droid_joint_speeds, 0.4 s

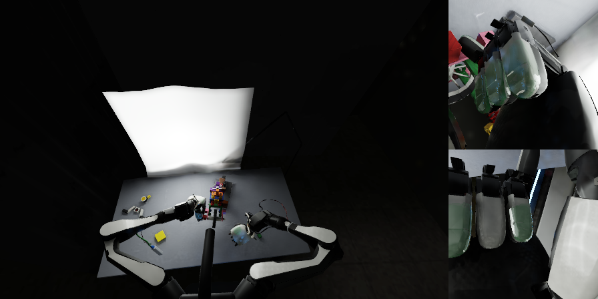R joints -35 -36 37 66 -50 162, 225 -164 95, -23 -28 -93, 37 -91 18, 32, tips 44 99 65, 48 45 74, 19 76 -1, 32 72 -13, 47 73 -29. L joints 12 -58 38 40 49 -7, 316 69 129, -42 -44 -79, 91 -13 -40, 18, tips 15 -93 65, 20 -51 71, 9 -76 -4, 27 -74 -14, 44 -77 -30. Camera -43 -41 1200, 63 -2 -78, -2 -100 1

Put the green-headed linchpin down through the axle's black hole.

[-0.60, -0.42, 1.23, 0.60, -1.12, -0.71, 0.60, 0.000, 0.000, 0.000, 0.000, 0.000, 0.000, 0.000, 0.000, 0.000, 0.000, 0.000, 0.000, 0.000, 0.000, 0.000, 0.00, 0.00, 0.00, 0.00, 0.00, 0.00, 1.00, 0.000, 0.000, 0.000, 0.000, 0.000, 0.000, 0.000, 0.000, 0.000, 0.000, 0.000, 0.000, 0.000, 0.000, 0.000]
